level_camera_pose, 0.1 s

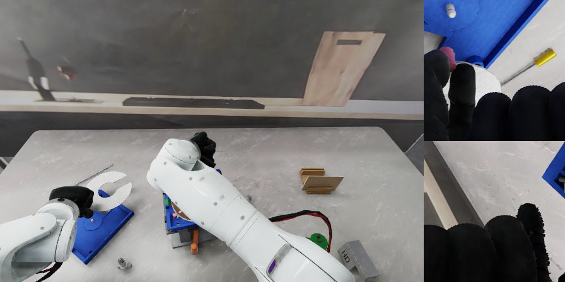R -2 549 456, 33 94 -4, -12 0 -99, 30, tips 0 -129 185, 11 -163 190, 2 -129 114, 45 -151 89, 21 -128 75. L -359 628 352, 20 97 16, -60 -1 80, 8, tips -14 153 199, -16 159 187, -16 130 115, -2 131 104, 11 127 97. Camera 711, 0 70 72, 100 -1 0
R500637364533594496488500401030t500500500i500500500m500500500r500500500l500500500 L410657338520597516440499580008t500500500i500500500m500500500r500500500l500500500

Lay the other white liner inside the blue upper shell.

R500637364533594496488500401033t501500500 L409660323516597519423501563000
